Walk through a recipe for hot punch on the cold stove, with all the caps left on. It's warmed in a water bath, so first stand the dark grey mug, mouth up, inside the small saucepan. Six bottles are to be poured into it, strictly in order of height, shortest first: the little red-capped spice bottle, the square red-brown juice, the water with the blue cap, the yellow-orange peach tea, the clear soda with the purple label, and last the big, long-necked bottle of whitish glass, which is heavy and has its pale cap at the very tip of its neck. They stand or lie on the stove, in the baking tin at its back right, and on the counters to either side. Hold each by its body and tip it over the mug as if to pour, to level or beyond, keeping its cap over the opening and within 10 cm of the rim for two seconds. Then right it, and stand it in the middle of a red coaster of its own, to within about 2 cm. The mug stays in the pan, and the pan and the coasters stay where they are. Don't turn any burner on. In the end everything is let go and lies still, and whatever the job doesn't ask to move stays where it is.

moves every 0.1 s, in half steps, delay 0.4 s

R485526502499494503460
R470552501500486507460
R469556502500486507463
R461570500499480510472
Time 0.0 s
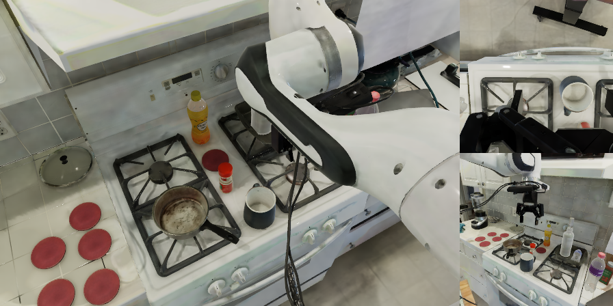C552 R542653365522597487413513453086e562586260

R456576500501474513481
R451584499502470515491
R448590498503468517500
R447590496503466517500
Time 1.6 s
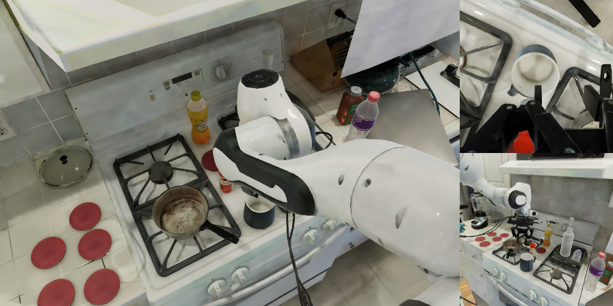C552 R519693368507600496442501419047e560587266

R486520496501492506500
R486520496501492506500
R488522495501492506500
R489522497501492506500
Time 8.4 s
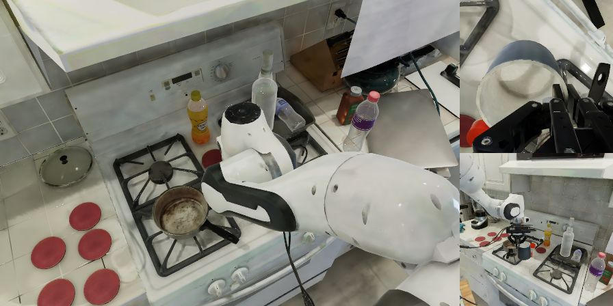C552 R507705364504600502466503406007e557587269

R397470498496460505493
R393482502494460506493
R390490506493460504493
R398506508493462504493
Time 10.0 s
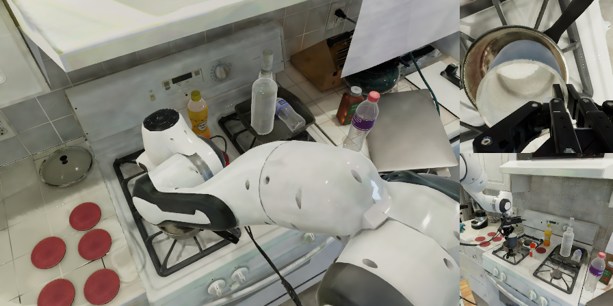C552 R469708357502600496515496401007e545591283

R494506513509494504493
R494500513509494504493
R494494513509494504493
R494492513509494504493
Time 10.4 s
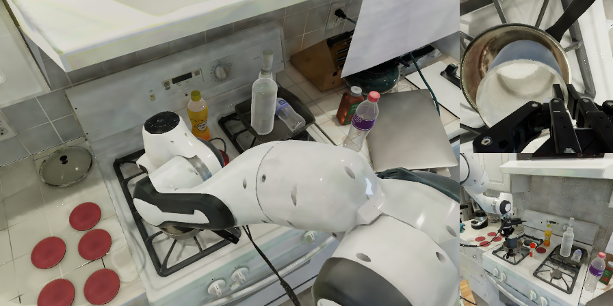C552 R469711357502600496515496401007e545592284

R494490513509494504493
R494490513509494504493
R496490509507494505493
R500492504505496501493
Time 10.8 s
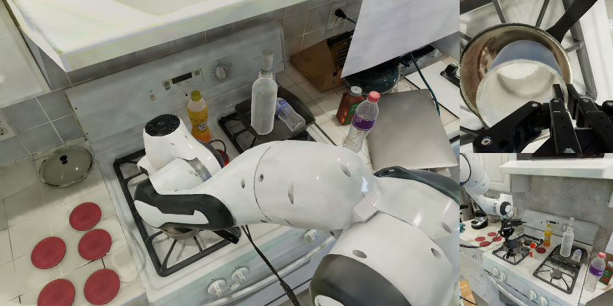C552 R469712357502600496516496401007e544592285

R505494501
R506494499
R505494497
R503494498
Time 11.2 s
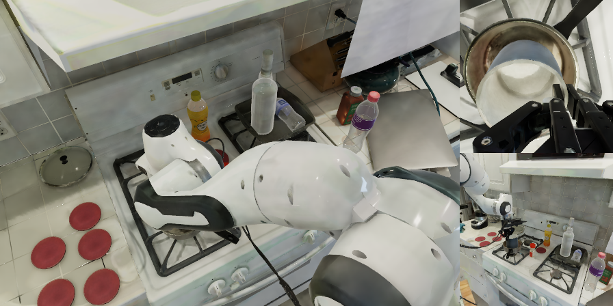C552 R467712359500600499518499402007e544592285

R502496499
hold
hold
hold
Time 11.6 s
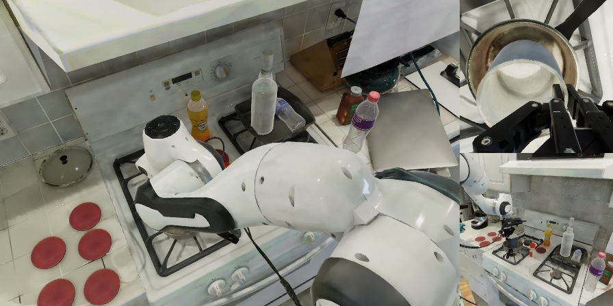C552 R468711359500600500519500402007e545592284

hold
R499514498
R496524498
R495532496
R492538498
R491538501
R490538503
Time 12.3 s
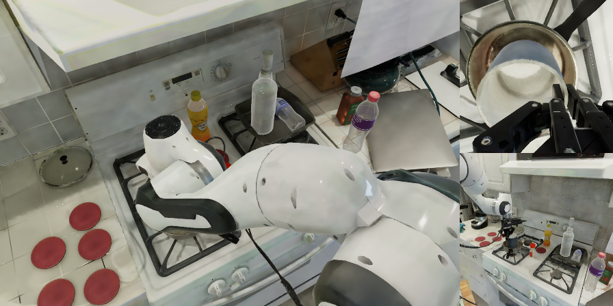C552 R468711358500600500519500402007e545592283

R490532503
R490530503
R491524505
R491522505
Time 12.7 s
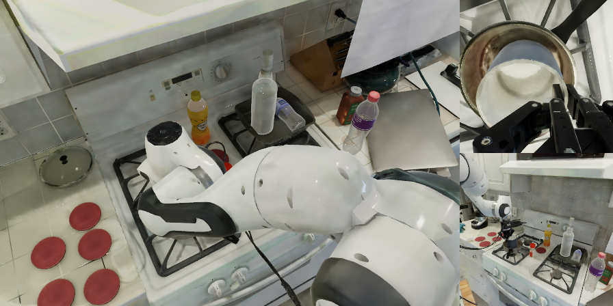C552 R469715357500600500519500402007e544592284

R490518506
R490516506
R491514505
R491512505
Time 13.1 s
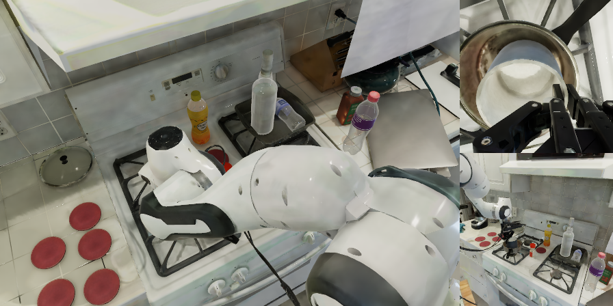C552 R469718357500600500520500402007e543593286

R491510505
R491510505
R491510505500504500539
R492510502500504500539
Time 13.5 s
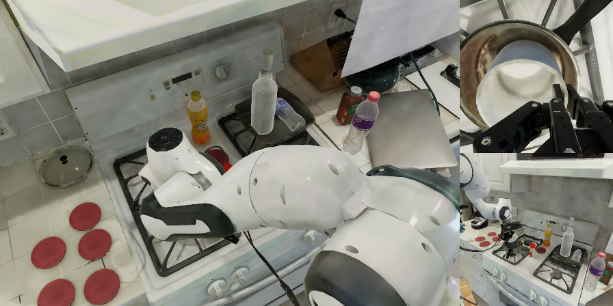C552 R468719357500600500520500402007e543593286

R494510501498502501537
R497510499497502499529
R499506498497500499520
R500502500498500501512
hold
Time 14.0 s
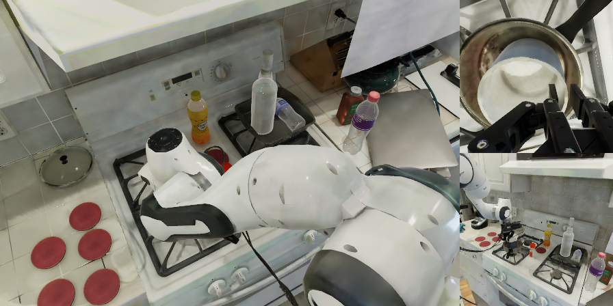C552 R468719358500600501519501402022e543593287

hold
hold
hold
R502498499
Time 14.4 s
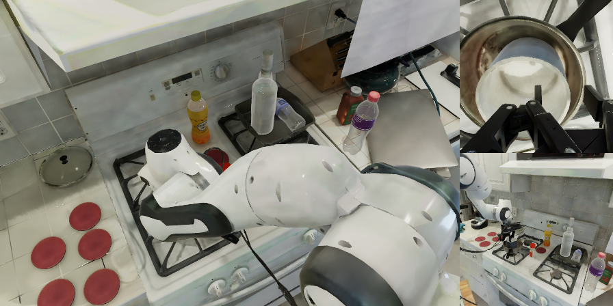C552 R467720358500600500518500402047e542594287

hold
R502498499
R501498497
R501480497
R501464497
R503426498
R506394494
R518398503499500505540
R530414512498500513540
R552452530497502518537
R572484544494502522528
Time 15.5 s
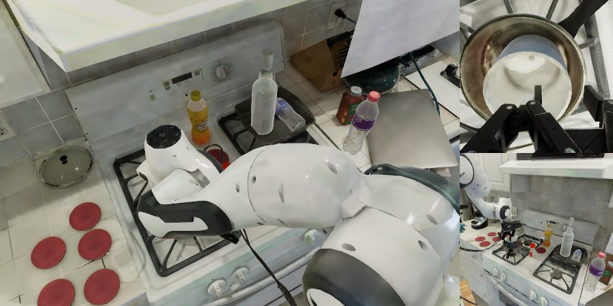C552 R466714359499600500517501402047e544592285

R581504552495504524520
R580514558496502525511
R576518555499502526500
R571516554499502526500
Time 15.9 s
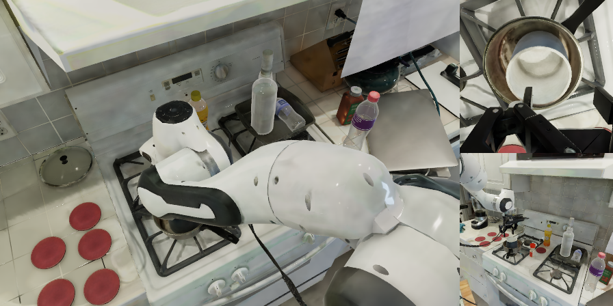C552 R469703363492600500516501401070e548590281

R569518555499502526500
R567520556497500527500
R567524558497500527500
R566530561497500527500
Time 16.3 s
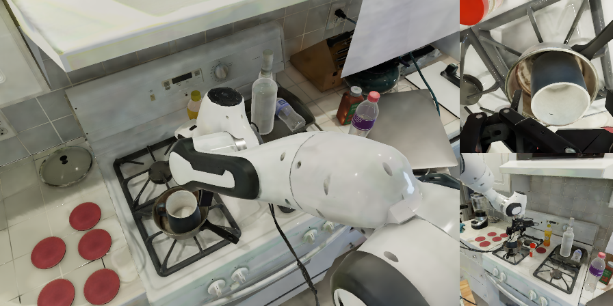C552 R481704373478598497512500401086e551590282

R562532563496498528500
R559532565497498530500
R554532566495496531500
R552530565495496531500
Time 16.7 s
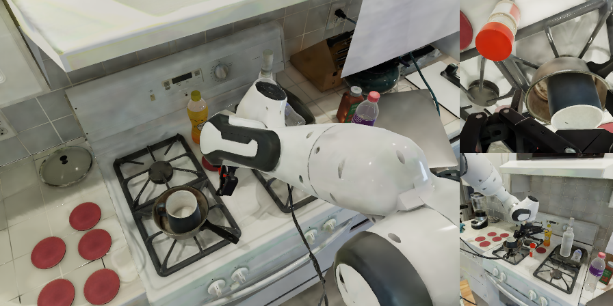C552 R492706381465594497510501400086e553590285

R546528559494494529500
R534524550494494525500
R522524542495494524500
R513522534496494521500
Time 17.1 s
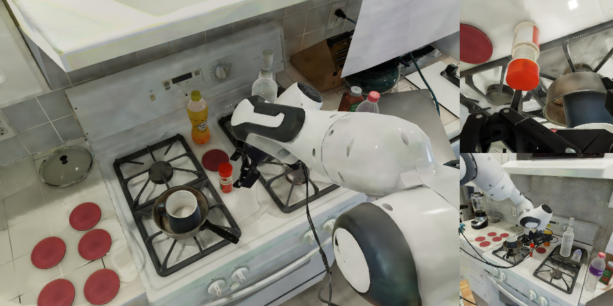C552 R502710391452588497508501400086e555593292

R507520528495494519500
R507518524496494516500
R504514519496494514500
R499514514496494514500
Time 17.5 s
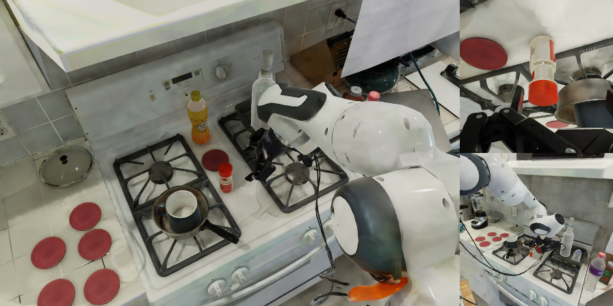C552 R510713398442581496508500400086e558596300

R497516511496494514500
R494516510496494514500
R492518507495496512500
R490518506497496511500
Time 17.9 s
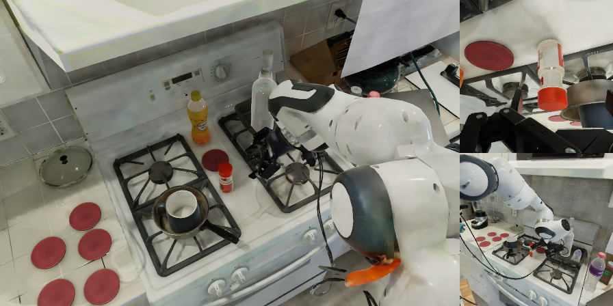C552 R512715401437577494508500400086e559599305

R489514502498496508500
R490508499497494506500
R490504499499494505500
R492502498499496505500
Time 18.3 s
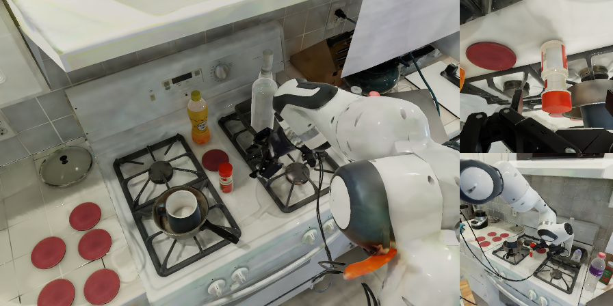C552 R512717403433574493509499400086e560601308

R494502497499496505500
R494502497499496505500
R495502499
R496502500
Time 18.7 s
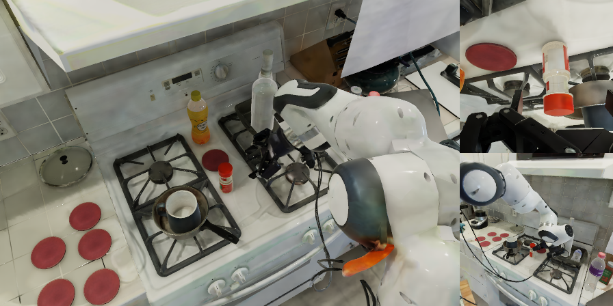C552 R512718403433573493509499400086e560602309

R496502500
hold
hold
hold
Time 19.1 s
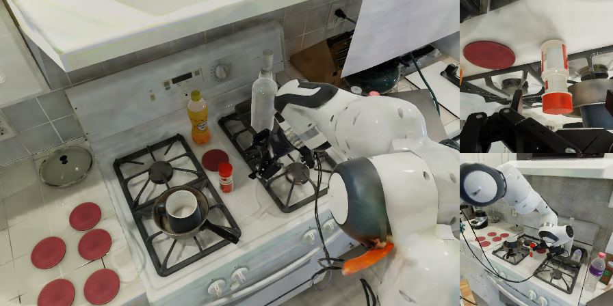C552 R511718403431572492510498401086e560602310

hold
hold
hold
R481520495
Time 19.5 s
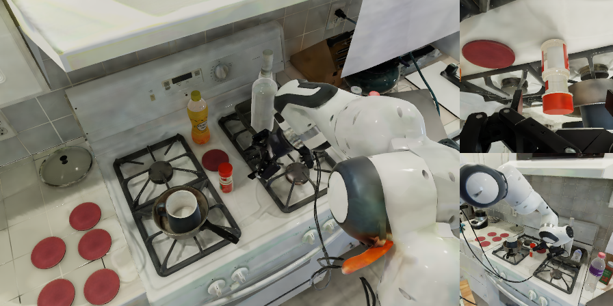C552 R511719403431572491511498401086e560603311

R458540492501500502500
R458544492
R452560493
R448570494
R457560497
R461554497
R467546499501502495500
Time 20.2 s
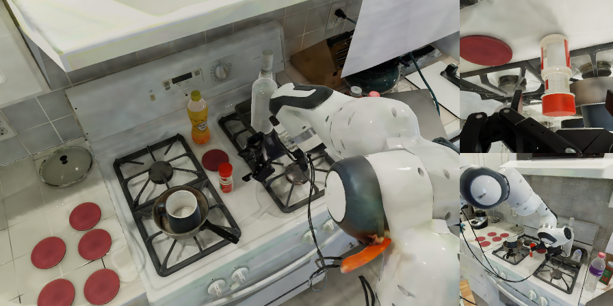C552 R506721402429570490512498401086e559604312

R471540503504502495500
R475536505504502495500
R478532506504502495500
R482528506503502494500
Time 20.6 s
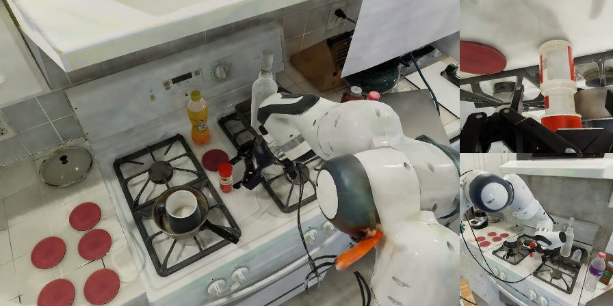C552 R499729400429569490512497401086e557607316

R488522507503502494500
R492516507503502494500
R495512507504502495500
R498510508
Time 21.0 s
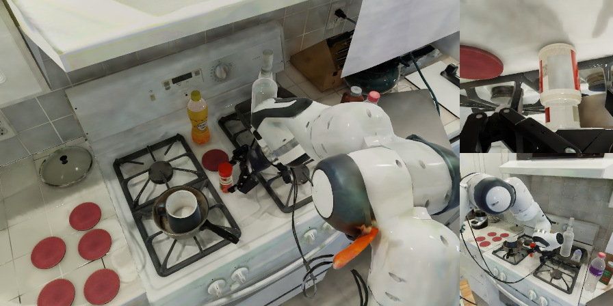C552 R495733400429569490511497401086e556609318

R500510507504502495500
R499510505503502494500
R498510504501500495460
R498508501501500497460
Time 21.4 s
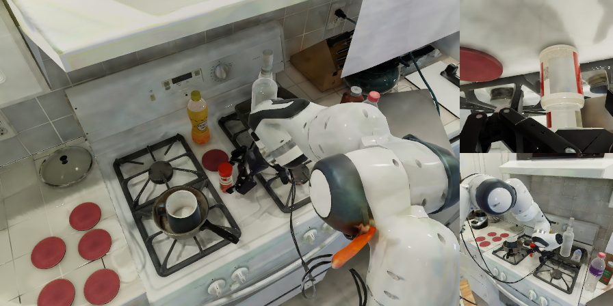C552 R494734400429569490511497401086e556610318

R500504500499500498460
R505502501499500498460
R505500501499500498460
R504498502500500500460
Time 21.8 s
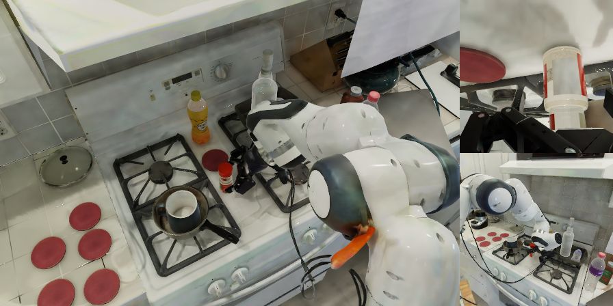C552 R494735401430571491511499401079e555610318

R502498499500500500460
R499498498500500500460
R499498498498500501460
R499498498500500500460
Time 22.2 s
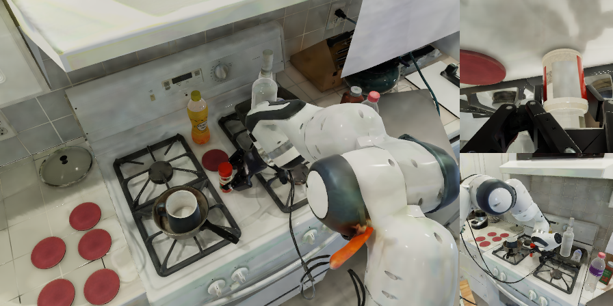C552 R494735401430571492511499401046e555610318

hold
hold
hold
hold
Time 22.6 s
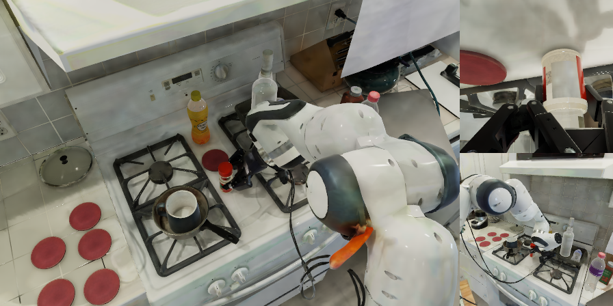C552 R494735401430571492511499401045e555609317

R501464497
R502428499
R501386497
R500354493
R501352478486504496490
R502366464475508494490
R498392445462514490490
R494412434454516488490
R487432426451522484490
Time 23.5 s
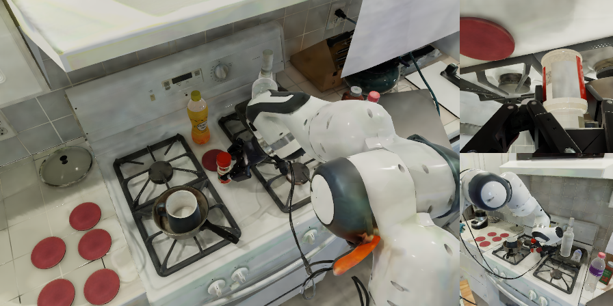C552 R493722403429570493510500401045e555605313

R483442424450526483490
R481450421451530480490
R480456414453532479490
R479464408455532478490
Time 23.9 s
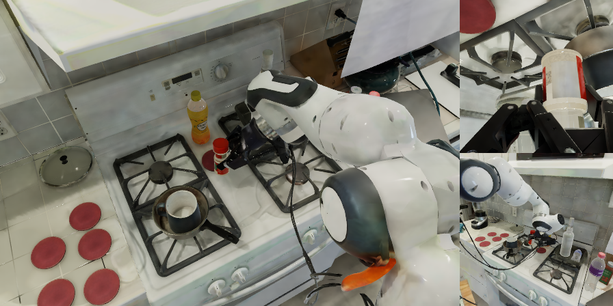C552 R491705398430570486503484401045e556599305

R479470404455532475490
R477476400454530476490
R473480398451528475490
R471484399449524476490
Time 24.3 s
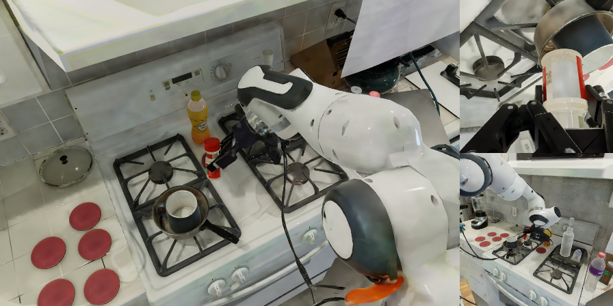C552 R484698389433571479485459410045e555596299

R470488402447520477490
R472492408446516478490
R473496414446512478490
R478500423445510481490
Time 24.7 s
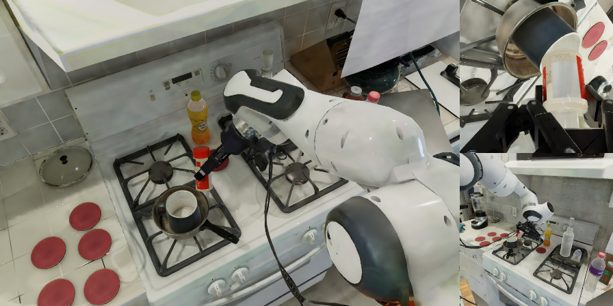C552 R479695378436572473470444423045e554594294

R477504432443508482490
R485506458460504486490
R485506470458504487490
R484504472455502489490
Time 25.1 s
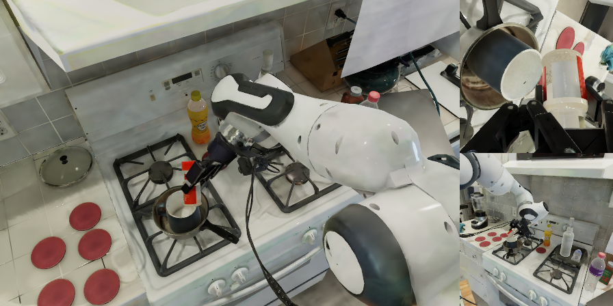C552 R473693365439568459459429443045e552593292

R485502479462502490490
R485504483458502492490
R485504483458502492490
R486500485461500493490
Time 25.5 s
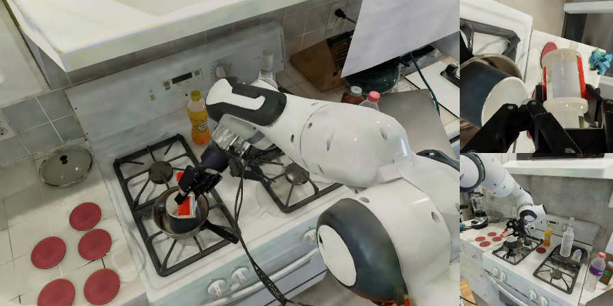C552 R470694356441560446453420463045e551595296

R487500489457500493490
R486500492452500493490
R489498497458500495490
R494502501459500494490
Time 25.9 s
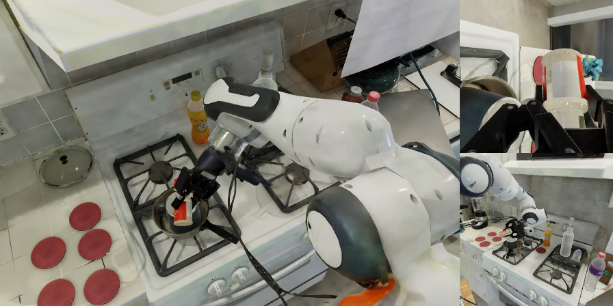C552 R468696353444552436449417477045e549599303

R496500505458498495490
R499496505460498495490
R500496507465498495490
R498494508475500496490
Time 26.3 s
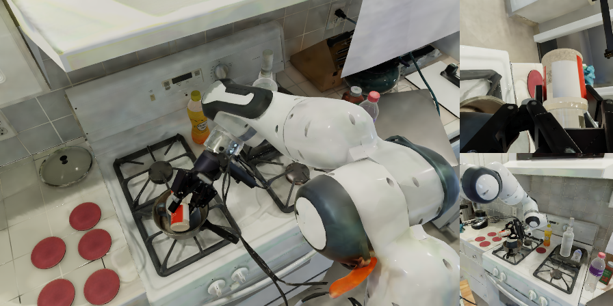C552 R467697351445543428447416490045e547603309

R500490507483500498490
R500484507488500500490
R500482504491502501490
R502482503491502501490
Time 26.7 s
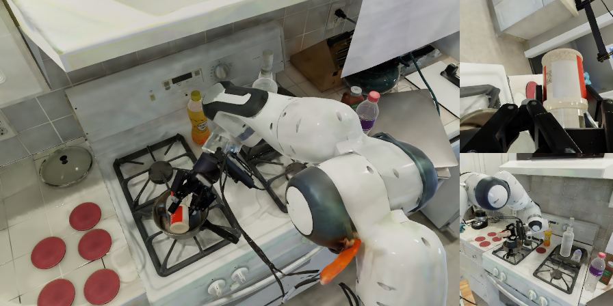C552 R466699350448533421445417503045e546609315

R501482502491502501490
R504486502493502500490
R502492503
hold
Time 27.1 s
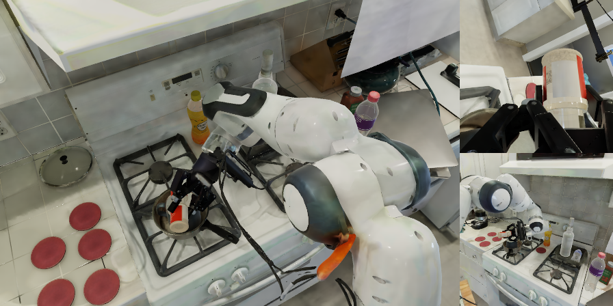C552 R466699351448530420444417505045e546611318

hold
R498502497
hold
hold
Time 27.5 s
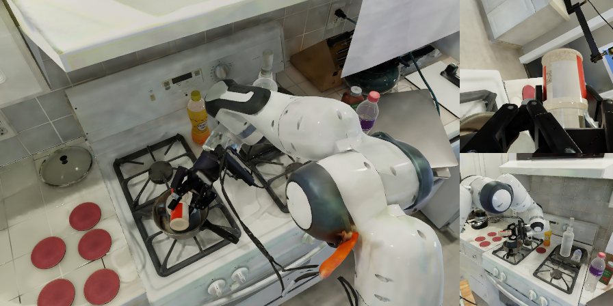C552 R467697351447528420444417508045e547611318

hold
hold
hold
hold
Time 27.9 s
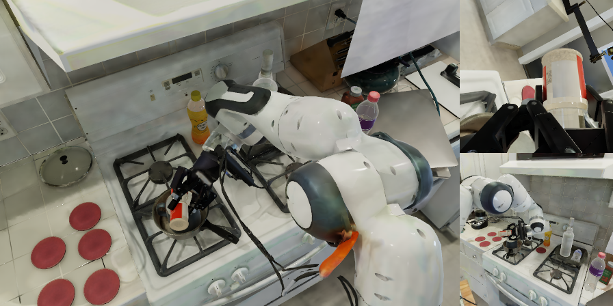C552 R466697351447527420444417509045e547612318

hold
hold
hold
hold
hold
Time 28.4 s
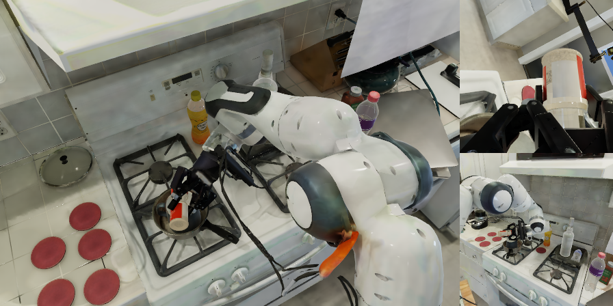C552 R466697351447527420444417509045e547612318

hold
hold
hold
hold
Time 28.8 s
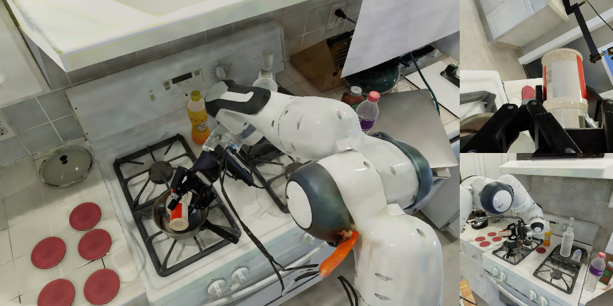C552 R466697351447527420444417509045e547612318

hold
hold
hold
hold
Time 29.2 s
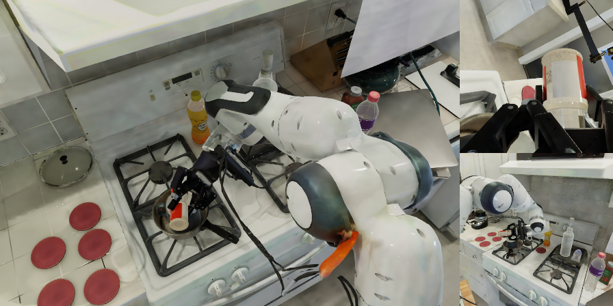C552 R466697351447527420444417509045e547612318

R500500500508500502490
R498498501517502502490
R496496500533502504490
R492494498545502506490
